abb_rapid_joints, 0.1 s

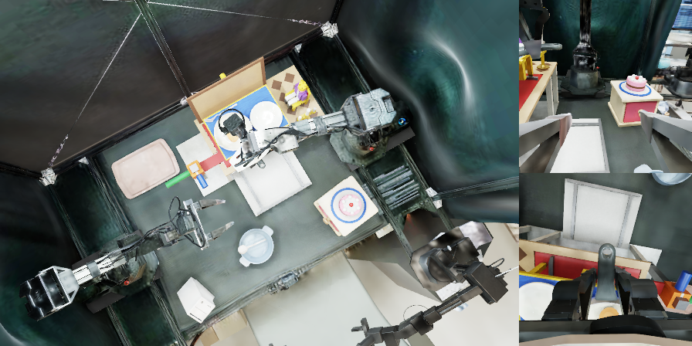R joints -13 6 -14 -2 97 66, 83 -86 278, 4 0 -100, -21 98 -1, 21. L joints 1 -22 58 14 -32 -17, -22 71 254, -12 -99 -10, -99 11 10, 62. Camera -109 9 1459, 12 -7 -99, -48 -88 0
T_ROB_R: MoveAbsJ [-12.8,5.7,-13.9,-1.9,96.8,66.1], vmax, fine, tool0;
T_ROB_R: g_MoveTo 21.4;
T_ROB_L: MoveAbsJ [0.8,-21.6,58.4,14.5,-31.8,-16.6], vmax, fine, tool0;
T_ROB_L: g_MoveTo 62.4;

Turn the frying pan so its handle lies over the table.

T_ROB_R: MoveAbsJ [-12.7,6.5,-16.3,-2.2,98.4,66.1], vmax, fine, tool0;
T_ROB_R: g_MoveTo 10.4;
